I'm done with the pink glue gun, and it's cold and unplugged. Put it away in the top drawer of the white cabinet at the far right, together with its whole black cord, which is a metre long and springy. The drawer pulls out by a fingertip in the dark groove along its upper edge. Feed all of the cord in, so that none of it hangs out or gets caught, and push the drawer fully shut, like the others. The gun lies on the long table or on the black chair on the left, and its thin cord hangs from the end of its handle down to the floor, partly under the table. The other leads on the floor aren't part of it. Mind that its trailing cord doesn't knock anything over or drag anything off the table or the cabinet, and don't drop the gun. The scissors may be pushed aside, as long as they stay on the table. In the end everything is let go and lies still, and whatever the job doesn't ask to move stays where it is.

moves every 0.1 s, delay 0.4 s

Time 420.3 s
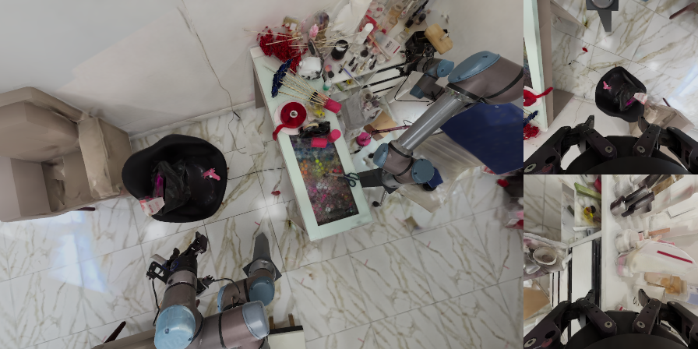C584 R718776466477568569478427565088 L437673207472588539420500440087

R498503503
R498503503
R498503503
R498503503
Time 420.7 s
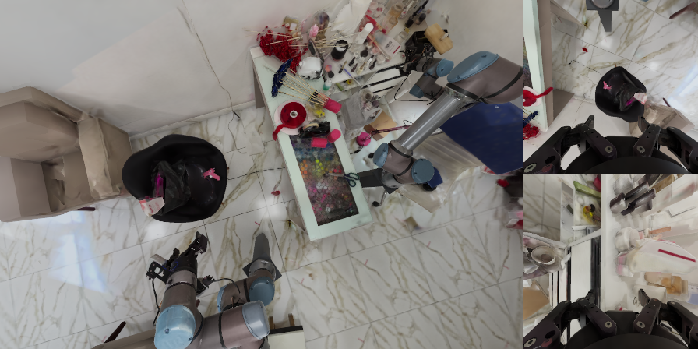C584 R718776467477568569478427565088 L437673207472588539420500440087

R498503503
R498503503
R498503502
R499502501
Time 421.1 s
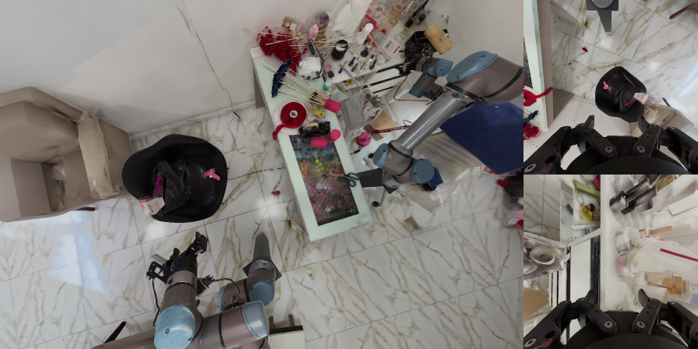C584 R718777468477568569479427565088 L437673207472588539420500440087

hold
hold
R499501501
R499501501
